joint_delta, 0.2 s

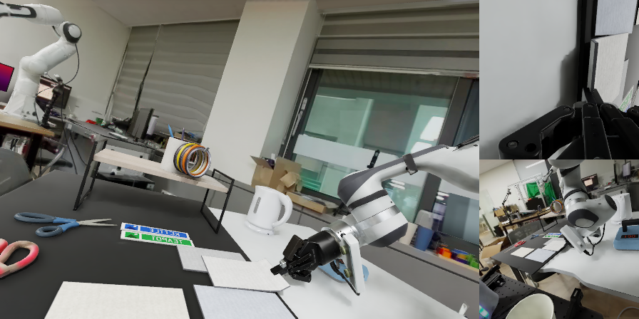R joints -77 60 49 -126 11 141 -39, 476 -18 30, 9 82 -57, 6 56 82, 3. Camera 50 397 264, 88 -47 0, -44 -84 30

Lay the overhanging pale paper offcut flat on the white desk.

R492489508485505513506497
